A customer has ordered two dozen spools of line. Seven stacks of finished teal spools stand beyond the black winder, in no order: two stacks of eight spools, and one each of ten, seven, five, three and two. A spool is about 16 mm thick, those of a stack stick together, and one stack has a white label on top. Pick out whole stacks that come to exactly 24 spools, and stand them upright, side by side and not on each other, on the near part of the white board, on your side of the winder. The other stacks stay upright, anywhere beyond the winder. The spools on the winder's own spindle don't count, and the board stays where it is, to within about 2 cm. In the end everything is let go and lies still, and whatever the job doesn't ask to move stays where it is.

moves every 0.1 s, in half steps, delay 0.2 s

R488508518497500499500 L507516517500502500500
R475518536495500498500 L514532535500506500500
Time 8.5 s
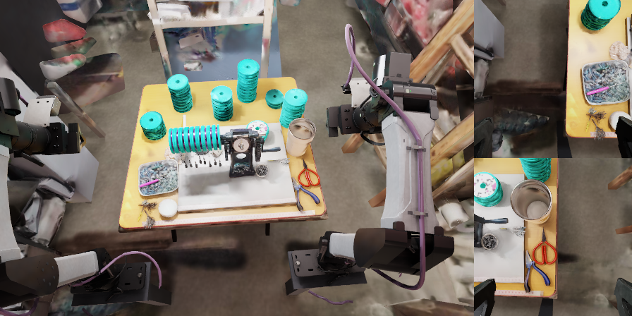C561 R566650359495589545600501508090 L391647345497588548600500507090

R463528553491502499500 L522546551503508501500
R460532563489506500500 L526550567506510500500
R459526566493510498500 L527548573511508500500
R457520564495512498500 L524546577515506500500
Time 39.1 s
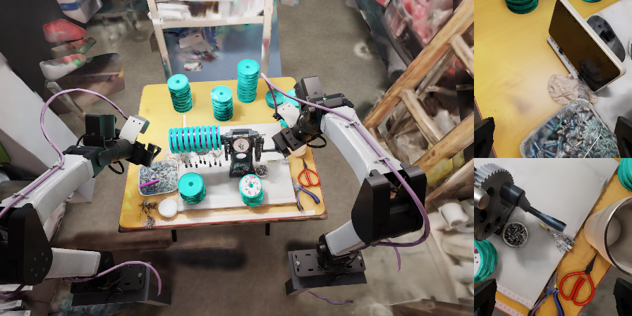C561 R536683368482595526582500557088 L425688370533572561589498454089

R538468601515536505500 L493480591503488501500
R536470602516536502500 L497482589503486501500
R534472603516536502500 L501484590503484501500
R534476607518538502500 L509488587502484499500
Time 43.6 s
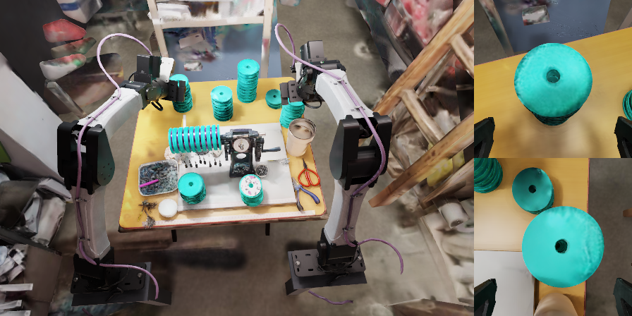C561 R548684413495589546599500510088 L439687429517567572598499478089

R501498504 L500500504
R501498504
hold
L499502503
L499502503
L501504502
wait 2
R502530495496496501500 L503514523504500500500
R504560490494492502500 L504528543507500502500
R504564488493492503500 L504526543507500502500
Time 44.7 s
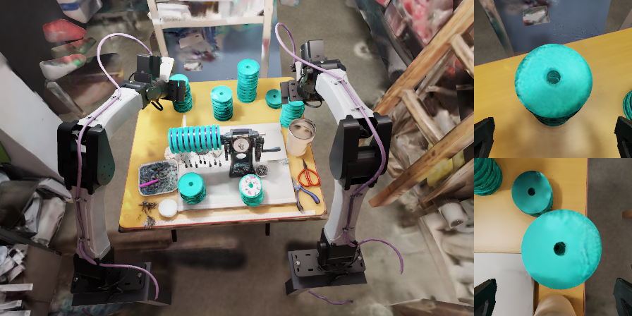C561 R548684414495588547600500510088 L439687429516567572598499478089

R501576491492492501500 L503532540503502503500
R496570506496492501500 L501530536501502502500
R489558521499492503500 L502520538
R488546530501494502500 L502524532
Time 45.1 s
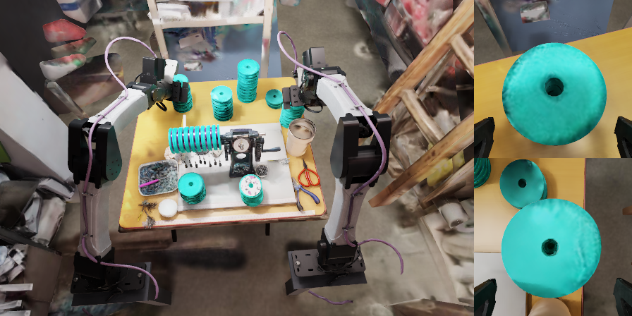C561 R550691414496589546600500509088 L440694435516567572598500479089

R487536527499494503500 L501528523
R486522525497494503500 L500528522
R485514527499494503500 L500528522
R485516527496494501500 L500526522
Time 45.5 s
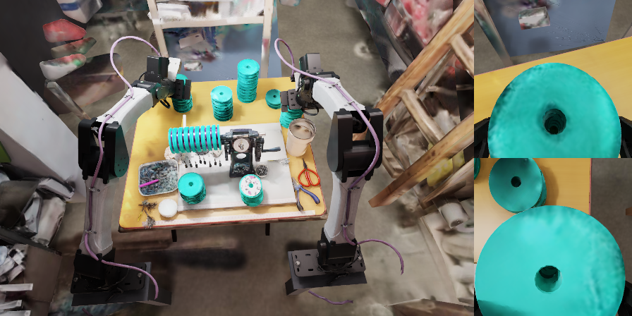C561 R550698418496589545600500510088 L442697440516566573598500479089

R487518511494494502500 L497520514
R488516498494494500500 L496514506
R488514485492494501465 L495508498497502503465
R488512485494494500465 L496502500499502503465
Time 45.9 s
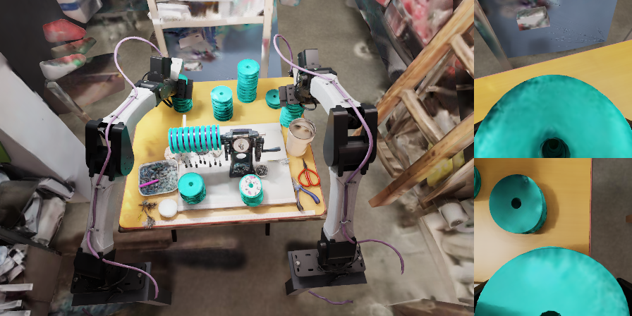C561 R549699424495588547600500510088 L442700444516566573598500479089

R489512487494494500475 L494502500499502503477
R490512487494494500475 L494502500501502502477
R490512487494494500475 L494502500501502502477
R486472486498494501490 L501466491503504501490
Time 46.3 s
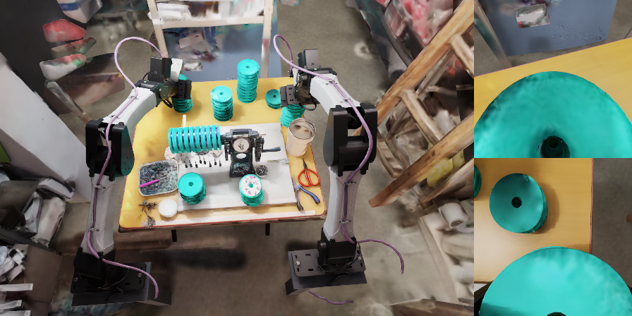C561 R549699423495588547599500510079 L442700443516567573598500479077

R484434487503492501490 L505430481504506500490
R481412484505490502490 L512408470504508500490
R479394485507490502490 L517390461506510498490
R479396480507490502490 L519380462508512499490
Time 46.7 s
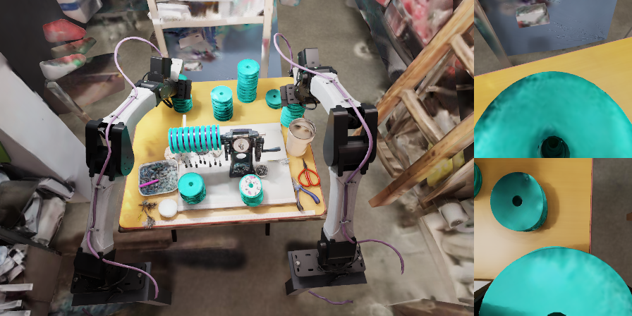C561 R549697423495589546599500510079 L442700443516567572598500479077

R479400478507490502490 L519384467510510498490
R480418476505490502490 L514404471508510499490
R479434474503488501490 L511426472506508500490
R486456480503492501490 L506450478504506500490
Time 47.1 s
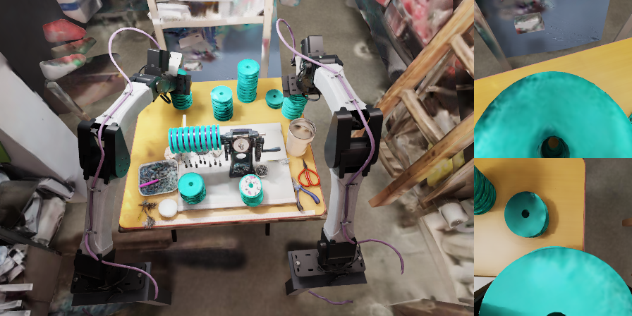C561 R549685423495587549599500510079 L445688438518566572597499476077

R488470485501494502490 L502464484
R489478489 L501466491504504500490
R493482492503496501490 L499464496506502500490
R496486495503498501490 L499464498506500500490
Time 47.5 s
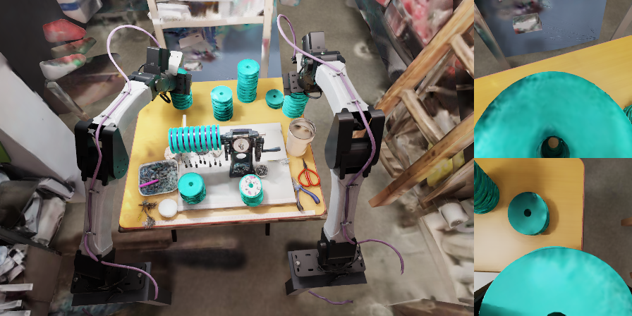C561 R549683422495587548599500511079 L445688437518568571597499476077

R497490499502500499490 L498466501506500500490
R495490498 L498466501506500498490
R493490498 L498466501506500498490
R493490498 L499464503508500499490
R493490498 L499464503508500499490
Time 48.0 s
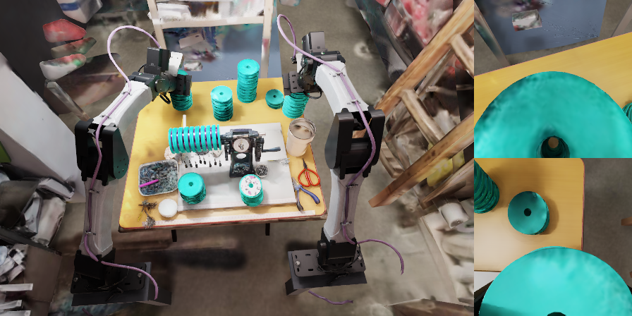C561 R549683422495587548599500511079 L445689436518569570597499476077

R490490497 L499464503508500499490
R490490497 L499464503508500499490
R493490498 L499464503508500499490
R495490498 L499464503508500499490
R495490498 L499464503508500499490
R495490498 L501464502507500497490
R495490498 L501466502507500497490
R495490498 L501468502507502497490
R497490499 L501474502
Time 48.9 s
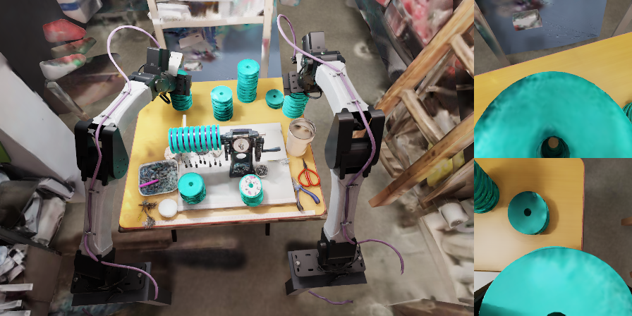C561 R549683422495587548599500511079 L445688436518568571597499476077

R497490499 L501478502
R497490499 L501482502
R497492499 L501482502
R497492499 L499484503
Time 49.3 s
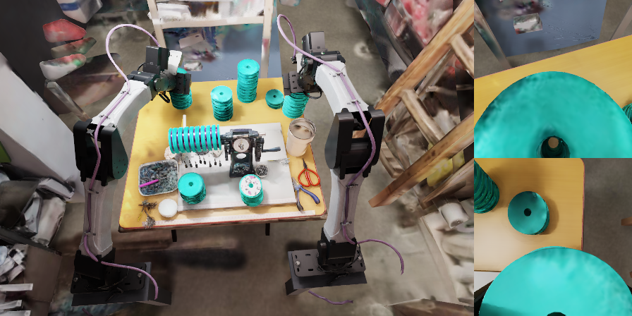C561 R549683422495587548599500511079 L445686436518568571597499476077

R497492499 L499488503
R497492499 L500496500
R497492499
R497492499
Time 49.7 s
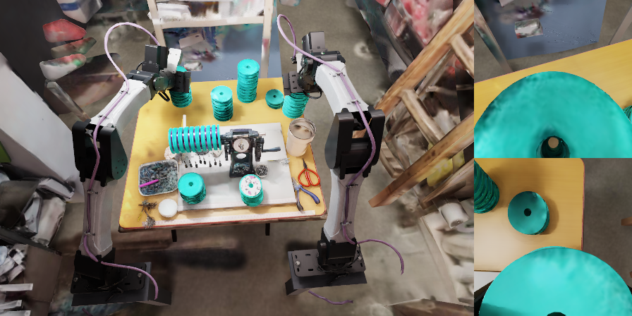C561 R549683422495587548599500511079 L445685437518566573597499476077

R482458488505492502490 L508470482500506500490
R466424479508486503490 L518442465500510500490
R460400470510484504490 L526422451500512500490
R460390469512484504490 L535420441500514500490
R467402459510486503490 L540436437496516501490
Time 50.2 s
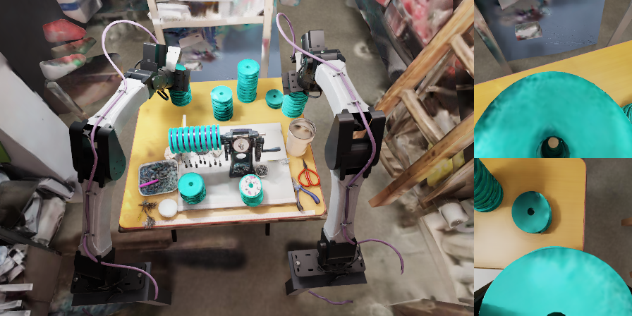C561 R547679421494587549599500512079 L445679435520565573597499475077

R471420453503488503490 L537460436493516503490
R475438441498488501490 L533474436489514504490
R476446434496486500490 L530480434487514505490
R478462418491486499490 L529474433489514504490
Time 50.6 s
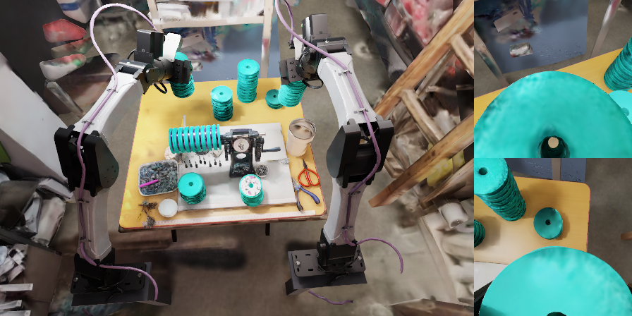C561 R542662417490583556599500517079 L451663427525561575595499469077

R482474410487486499490 L530468430491514504490
R483488403485486500490 L531466427491514506490
R486504400482486498490 L531468427491514506490
R488516399482486498490 L531474425490514506490
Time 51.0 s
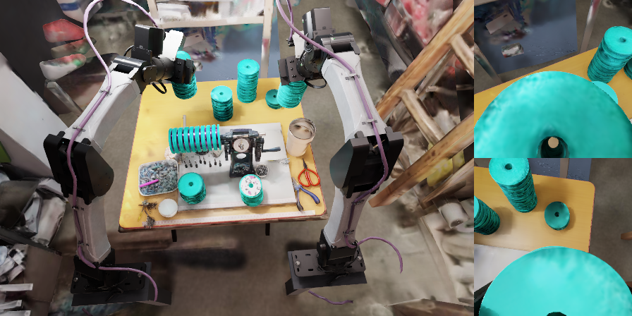C561 R540653407488583555598500521079 L455654418529561574593499464077

R489518401484486498490 L529480426490514506490
R489522401484486498490 L524484426490512506490
R490524403487486499490 L522484425490510506490
R490530409489486500490 L521488423488508507490
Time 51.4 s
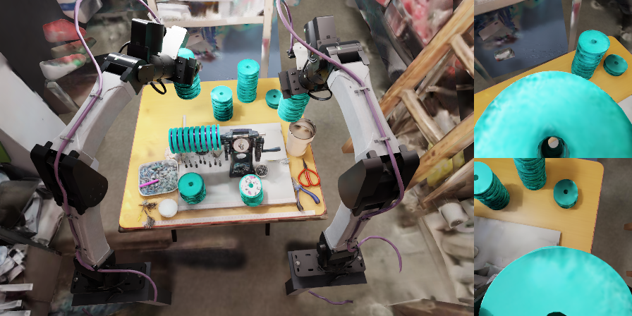C561 R538652392487585550597500526079 L460644408533560573591500459077

R488532416494486500490 L521488423490506506490
R486540422494486500490 L520496421487508505490
R486544426496484500490 L520500421488508507490
R486552432496486500490 L520502421488508507490
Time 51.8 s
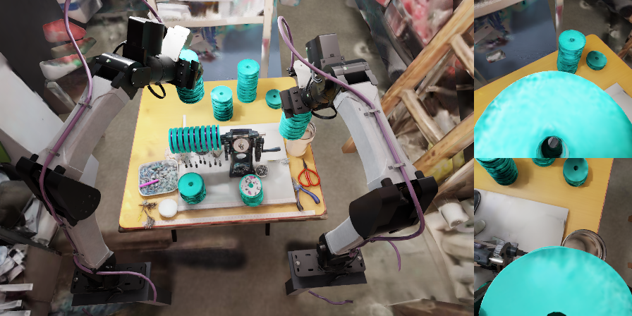C561 R538654377485587547595500530079 L464636396538560570588500453077

R489558435496490500490 L522508420488508507490
R487566441497490499490 L522512418488508507490
R489570446499492498490 L522516418488508507490
R488576453499492498490 L520520421488508507490
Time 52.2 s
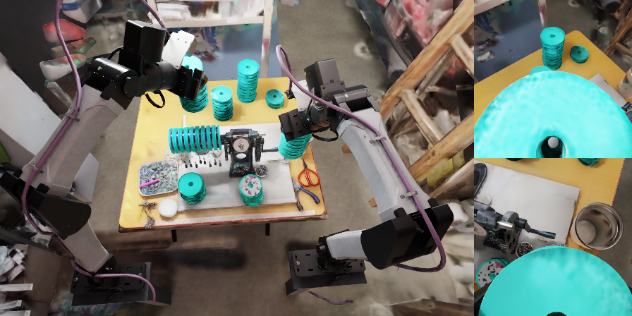C561 R537660365483588544594500535079 L469631384542561568585500447077

R486578460500492500490 L522524420488508507490
R483582468500492500490 L524526424491508506490
R482584471503494501490 L527524427493508505490
R480584476503494501490 L528530429493508505490
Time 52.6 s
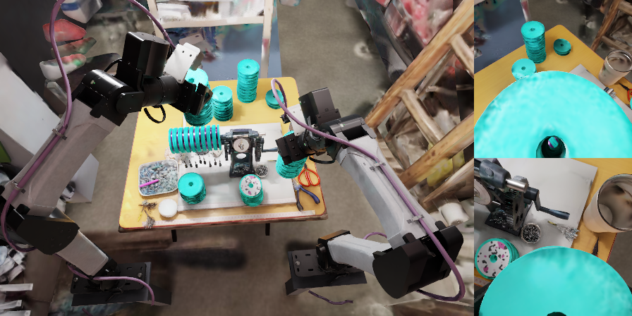C561 R535671355481588543591500541079 L473629370546562564581500441077

R481584479503494503490 L527534433495508504490
R482580488 L526548436493508505490
R484578493 L528552440495506504490
R487572499502500499490 L529560448497506503490
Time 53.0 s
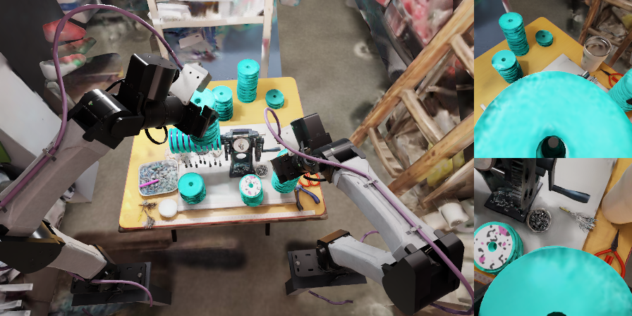C561 R532684349479589541589500545079 L477632356550563559576499435077

R493568503499500498490 L529564454499506503490
R496556506 L527572466499506503490
R500552504 L528576474500506500490
R501538502 L529580482500508500490
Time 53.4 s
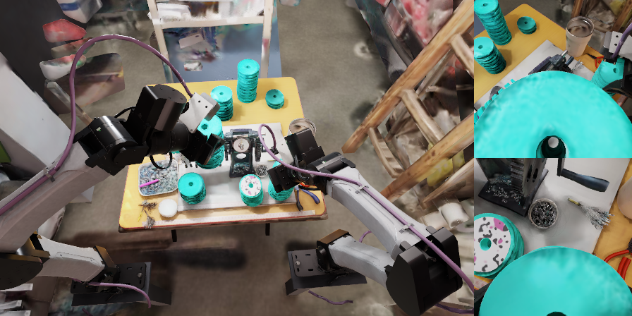C561 R530694348478588542589500546079 L481642343553566553571500430077

R500528500 L532584483502512499490
R502524499 L528554493501508497490
R503526497 L525554497503508497490
R504526494495500498490 L524558501505508496490
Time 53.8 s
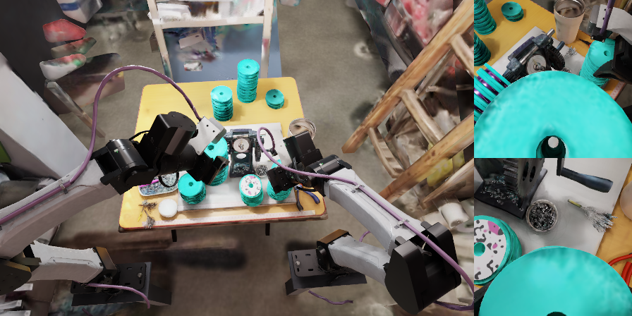C561 R530696349478588543589500546079 L483654339554567550568500427077

R505528491492502497490 L517582506500508500490
R505528491492500497490 L515594511497506503490
R505528491492500497490 L516584518499504503490
R505526491492500497490 L516588519499506503490
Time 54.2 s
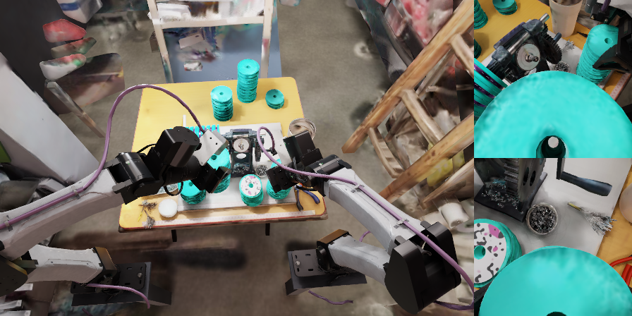C561 R529695349477587544589500546079 L484664339556567549566499425077

R505526491492500497490 L511598522499506503490
R504526490492500497490 L506606521499506503490
R505526491492500497490 L505606519501506502490
R505526491492500497490 L511574517
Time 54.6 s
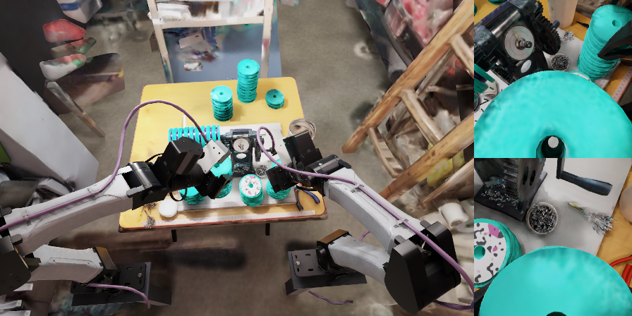C561 R529696349478587543589500546079 L484675340557567548565499424077

R505526491492500497490 L511564517
R504526490492500497490 L511556517
R504526490494500496490 L506562515
R504524490495500498490 L503568512
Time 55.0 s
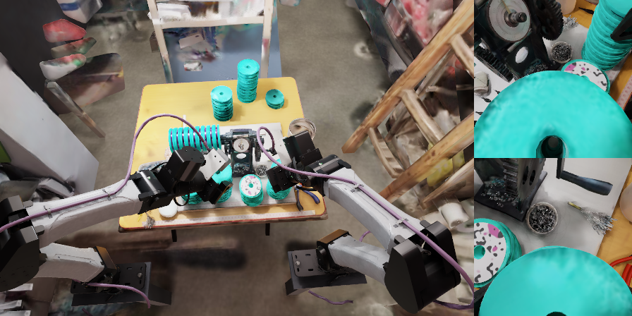C561 R529696349478587543589500546079 L485686341559566548564499423077

R505524491495500498490 L502560510498504505490
R505524491495500498490 L501552508
R505524491494500496490 L500550506
R504522490495500498490 L500550504498502505490
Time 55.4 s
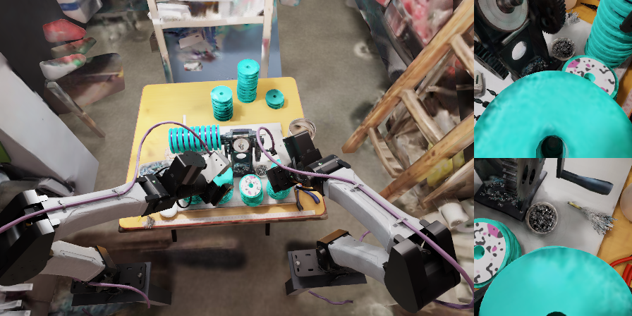C561 R529696349478587543589500546079 L485691342559565548563499423077

R505522491494500496490 L499550503496502506490
R506518493495502498490 L498542501496500506490
R507512497 L500532500
R506508500497502499490 L499528498497498503490
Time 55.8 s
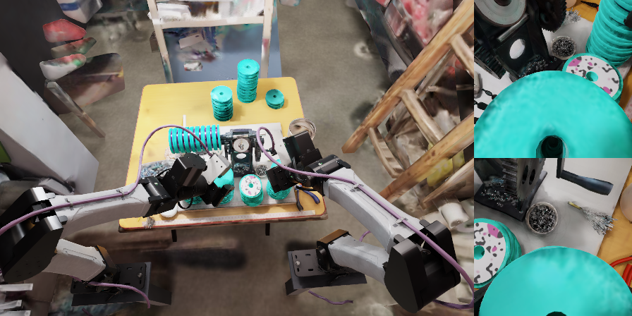C561 R529696349478587543589500546079 L485694342559565548563499422077

R506510498 L499528498496498506490
R503510497 L497530499496498506490
R503510497 L496530500496498506490
R503510497 L496530500496498506490
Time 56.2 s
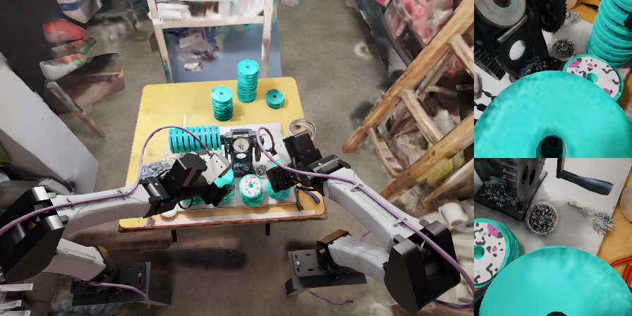C561 R529696349478587543589500546079 L486694342560564548563499422077

R503510497 L496530500496498506490
R503510497 L496530500494498507490
R503510497 L496530500494498507490
R503510497 L495530498494498507490
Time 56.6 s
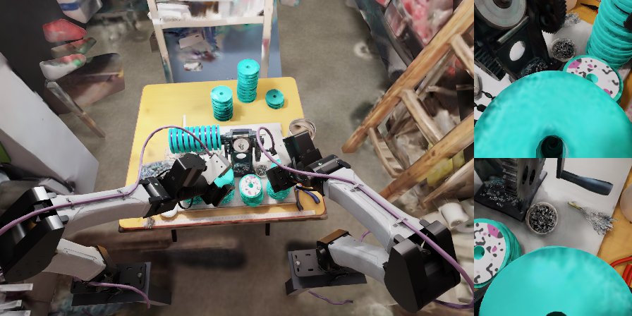C561 R529696349477587543589500546079 L486694342560564548563499422077

R503510497 L495528498494498507490
R503508497 L496528500494498507490
R503508497 L496528500494498507490
R503508497 L495528498494498507490
R503508497 L496528500496498506490
R503508497 L496534500494498507490
R503508497 L496538500494498507490
R503508497 L497538499494498507490
R503508497 L495534498496498506490
R503508497 L496528500496498506490
R503508497 L497526499495498504490
R503506497 L497524499495500504490
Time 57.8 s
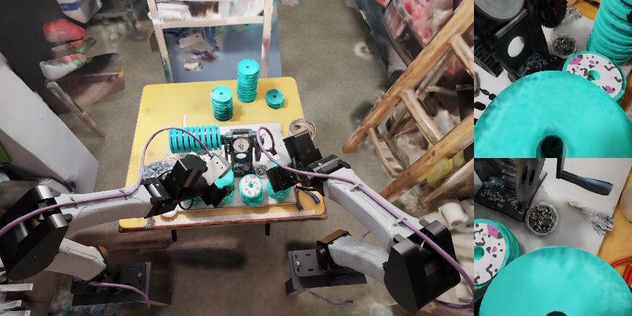C561 R529696349477587543589500546079 L486696342560564548563500422077

R503506497 L497524499495500504490
R503506497 L497524499496500506490
R503508497 L497526499496500506490
R503506497 L497526499496500506490
R502506495 L497526499496500506490
R502506495 L497526499496500506490
R502506495 L497526499496500506490
R502508495 L497522499495500504490
R502506495 L497514499
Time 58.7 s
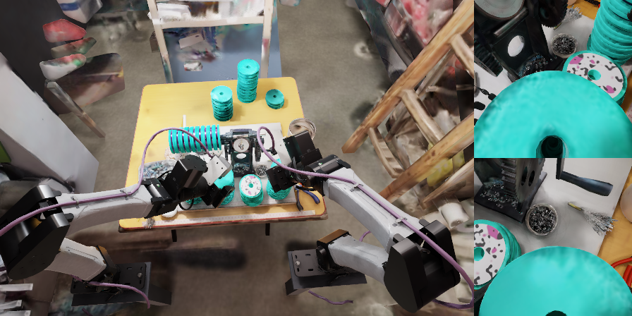C561 R529696350477587543589501546079 L486697342559565548563500422077

R502506495 L497510497
R504506494 L497510497
R504506494 L497510497
R504506494 L497510497
R504506494 L498510494
R504508494 L498510494
R504506494 L499510496
R504506494 L497510497
R504506494 L497510497
R504506494 L497510497
R504506494497500497514 L499510496499500503514
R504506494497500497511 L499510496499500503513
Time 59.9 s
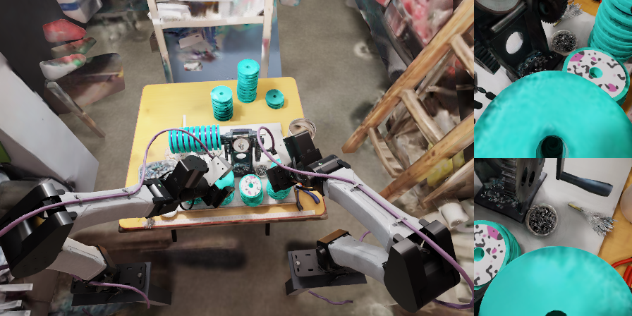C561 R529696350477587544589501546079 L486698343559565548563499422077

R504506494497500497509 L497510497497500503511
R501492502 L495508498
R497482508 L495508498
R497482508505500502500 L496508495
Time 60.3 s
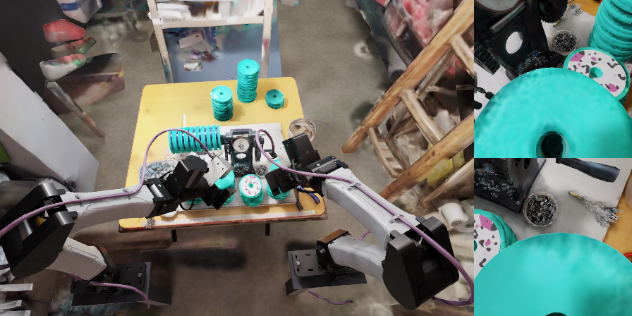C561 R530699348479589540589500546088 L486698343559565548563499422089

R501462497 L486492486
R504444488 L474476478498496505500
R508420482 L468448474499496503500
R507402484508500503500 L466424473
R507394486 L463420476
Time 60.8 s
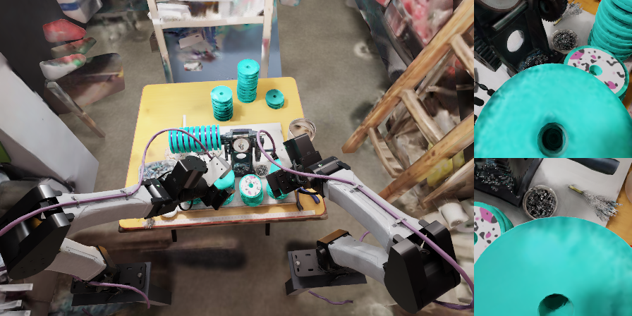C561 R531698346480590539589500545088 L485696342559565548563500423089

R510396481502498499500 L460422479495500504500
R509406484497498497500 L469424480494500507500
R509414484494500496500 L475426475492500507500
R507426486 L480438478494500507500
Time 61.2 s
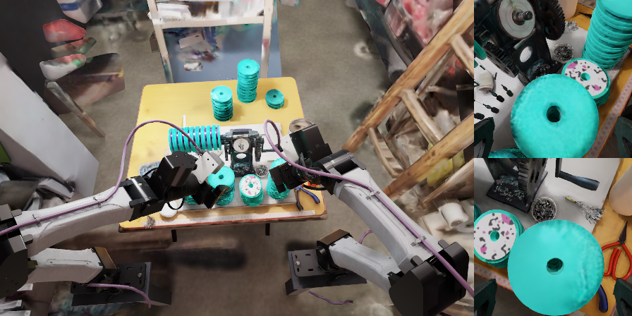C561 R532684345478588542589500545088 L481683339560563550564500423089

R507436486497500499500 L480448478494498507500
R504450490 L482476481494500507500
R501462497505500502500 L487494488494500507500
R497470503508500503500 L490506491495502504500
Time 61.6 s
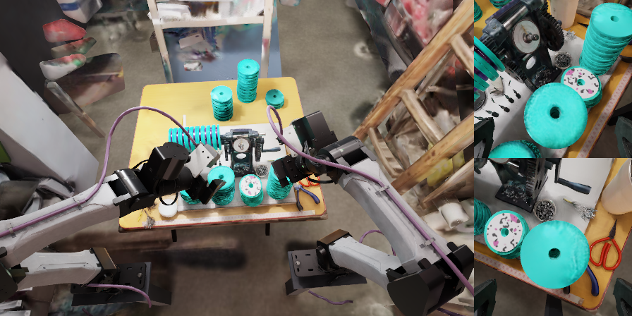C561 R533674343480590539589500545088 L479673338560563549564500423089

R496472506509500505500 L493506494495502504500
R494472507510500504500 L495504493
R494472507510500504500 L497504493
R494472507510500504500 L495504493
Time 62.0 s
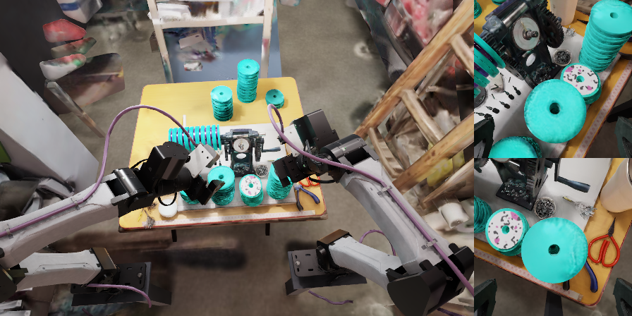C561 R533673343480590539589500545088 L479673337559565549564500423089

R496472506509500505500 L495504493
R496472506509500505500 L497504493
R494472507509500505500 L495504493
R494472507509498505500 L495504493
R494472507509498505500 L495504493
R494472507509498505500 L497504493
R494472507509500505500 L497504493
R494472507509500505500 L497502493
R495478504509500505500 L498502494
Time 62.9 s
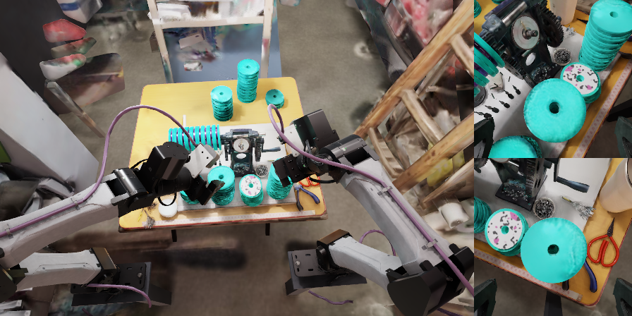C561 R533673343480590539589500545088 L479673337559565548564500423089

R494484502506498504500 L498500494
R495486504 L498500494
R495488504 L498500494
R495488504 L499500496
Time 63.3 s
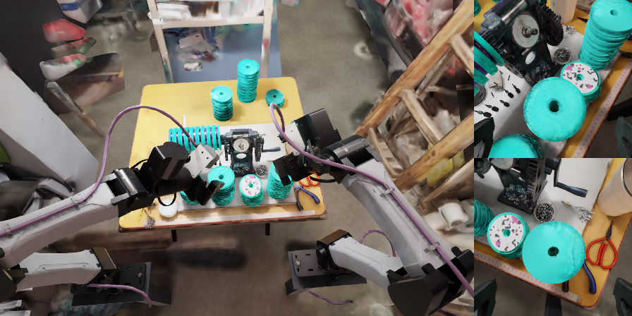C561 R533671343480589541589500545088 L478673337558565548564500423089

R495488504 L497500497
R495488504 L499500496
R495488504 L498500494
R497488503 L498500494
R497490503 L498500494
R499494503 L498500494
R499496503 L498500494
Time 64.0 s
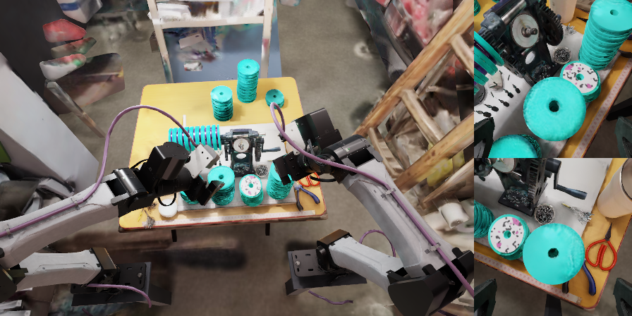C561 R533671344479588542589500545088 L478673337558565548564500423089

R499496503 L499498496
R498496501
R498496501 L500494500
R498496501 L501492502
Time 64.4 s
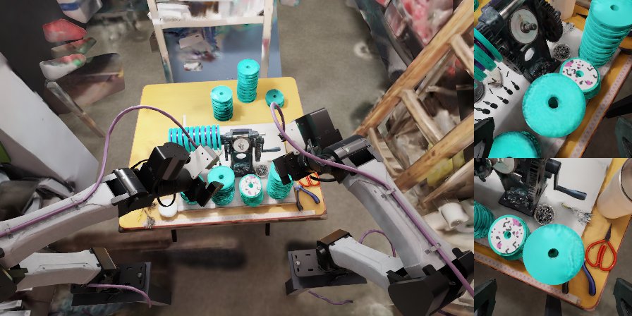C561 R533670344479588542589500545088 L478674336558567547564499423089

R498496501 L503492501
R498496501 L503492501
R498496501 L503492501
L501492502
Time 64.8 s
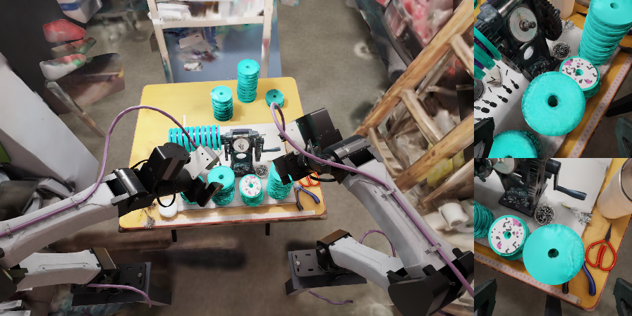C561 R533670344479588542589500545088 L478674336558567547563499423089

L501492502
L503492501
L503492501
L503492501
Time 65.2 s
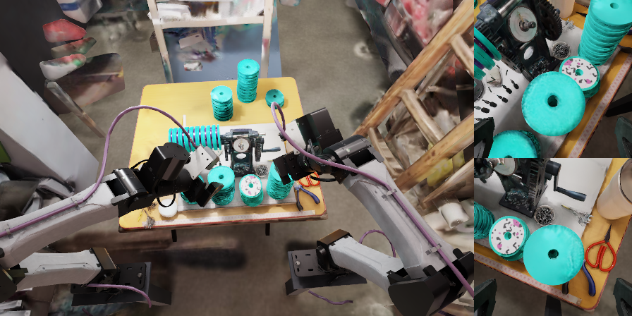C561 R533670344479588543589500545088 L478674336558567547563499423089

L501492504
L501492504
L501492502
L503494501
